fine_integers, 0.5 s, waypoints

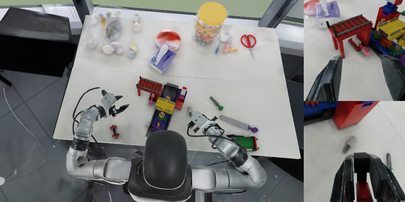R 273 -160 116, 70 28 -66, 66 -61 44, 17. L 296 178 159, 63 -68 -38, -73 -68 0, 45. Camera -41 37 993, 39 2 -92, 9 -100 2
27269,-16005,11573,24329,13363,12399,1674,29608,17759,15853,20975,-9171,14110,4519

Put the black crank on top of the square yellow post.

23224,-1651,11250,24363,20588,5462,24,29629,17767,15856,20957,-9154,14127,4607
